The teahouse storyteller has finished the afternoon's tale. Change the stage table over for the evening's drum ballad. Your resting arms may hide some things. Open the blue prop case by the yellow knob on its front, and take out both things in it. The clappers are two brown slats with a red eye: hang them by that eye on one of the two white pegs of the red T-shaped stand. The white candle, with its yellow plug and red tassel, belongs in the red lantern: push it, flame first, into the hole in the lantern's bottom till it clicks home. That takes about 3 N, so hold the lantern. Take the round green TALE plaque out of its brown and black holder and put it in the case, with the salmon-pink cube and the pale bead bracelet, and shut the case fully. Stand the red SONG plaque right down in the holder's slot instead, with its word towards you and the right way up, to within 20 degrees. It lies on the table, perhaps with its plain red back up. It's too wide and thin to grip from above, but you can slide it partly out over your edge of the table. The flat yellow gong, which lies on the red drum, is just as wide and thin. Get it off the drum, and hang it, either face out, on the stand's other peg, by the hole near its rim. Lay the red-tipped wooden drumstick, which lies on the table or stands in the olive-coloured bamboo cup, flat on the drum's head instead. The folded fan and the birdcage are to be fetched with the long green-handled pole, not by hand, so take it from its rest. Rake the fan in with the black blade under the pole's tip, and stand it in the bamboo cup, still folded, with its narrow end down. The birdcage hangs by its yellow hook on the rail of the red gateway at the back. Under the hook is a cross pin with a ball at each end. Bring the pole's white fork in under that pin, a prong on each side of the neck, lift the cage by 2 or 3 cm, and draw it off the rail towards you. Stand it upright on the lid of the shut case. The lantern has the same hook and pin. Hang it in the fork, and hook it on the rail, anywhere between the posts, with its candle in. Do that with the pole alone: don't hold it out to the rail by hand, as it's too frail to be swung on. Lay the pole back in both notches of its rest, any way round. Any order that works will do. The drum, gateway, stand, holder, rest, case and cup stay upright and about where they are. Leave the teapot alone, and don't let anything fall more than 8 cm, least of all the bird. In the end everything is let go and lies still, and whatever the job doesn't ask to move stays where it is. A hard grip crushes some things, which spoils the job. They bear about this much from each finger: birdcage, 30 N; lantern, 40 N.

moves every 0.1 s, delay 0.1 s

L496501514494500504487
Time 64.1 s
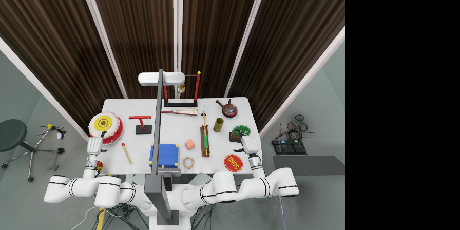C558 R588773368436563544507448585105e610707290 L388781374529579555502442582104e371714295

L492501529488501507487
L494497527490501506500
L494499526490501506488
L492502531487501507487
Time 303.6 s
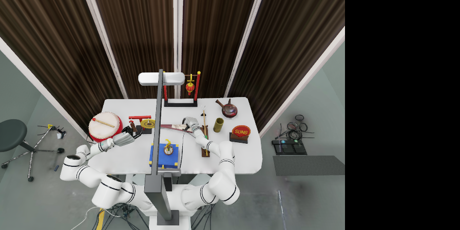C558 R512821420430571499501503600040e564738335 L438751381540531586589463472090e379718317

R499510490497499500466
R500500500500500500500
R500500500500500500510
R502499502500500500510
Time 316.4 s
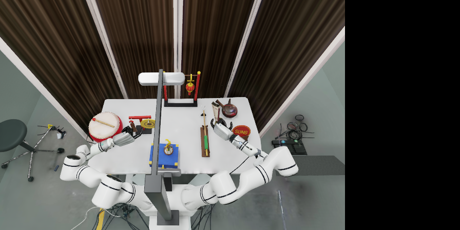C558 R569755392524551583404501527097e605690307 L438751381540531586589463472091e379718317

hold
hold
hold
hold
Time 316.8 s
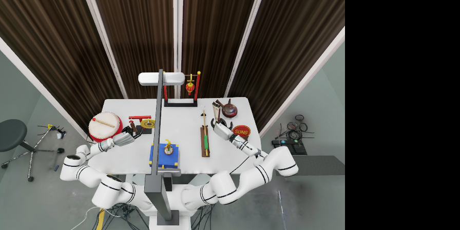C558 R569755393524551583404501527097e605690307 L438751381540531586589463472091e379718317

hold
hold
hold
hold
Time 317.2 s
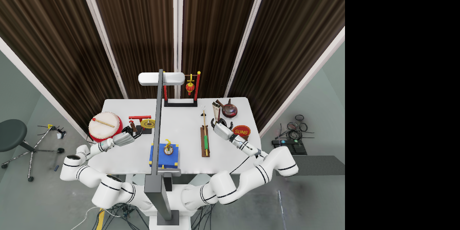C558 R569755393524551583404501527097e605690307 L438751381540531586589463472091e379718317

hold
hold
hold
hold
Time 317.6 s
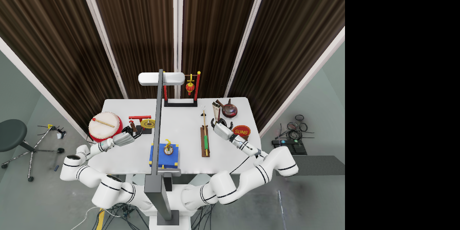C558 R569755393524551583404501527097e605690307 L438751381540531586589463472091e379718317

done
